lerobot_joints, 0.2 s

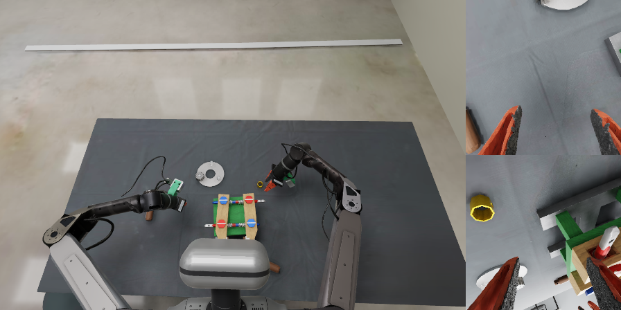R joints 31 154 -118 27 -77 133, 518 -159 134, -26 49 -83, -93 12 36, 52. L joints -31 130 -54 29 72 -56, 435 218 154, 34 -19 -92, -41 -91 3, 54. Camera 52 -24 1212, 50 1 -87, -1 -100 -2
{"right_j1.pos": 31.0, "right_j2.pos": 154.4, "right_j3.pos": -117.5, "right_j4.pos": 27.3, "right_j5.pos": -77.3, "right_j6.pos": 133.0, "right_grip.pos": 53, "left_j1.pos": -30.6, "left_j2.pos": 129.9, "left_j3.pos": -53.7, "left_j4.pos": 29.4, "left_j5.pos": 71.6, "left_j6.pos": -56.1, "left_grip.pos": 54}

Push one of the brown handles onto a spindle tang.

{"right_j1.pos": 31.9, "right_j2.pos": 154.9, "right_j3.pos": -116.2, "right_j4.pos": 24.8, "right_j5.pos": -77.6, "right_j6.pos": 132.3, "right_grip.pos": 53, "left_j1.pos": -29.9, "left_j2.pos": 128.7, "left_j3.pos": -53.0, "left_j4.pos": 31.0, "left_j5.pos": 73.0, "left_j6.pos": -59.8, "left_grip.pos": 56}
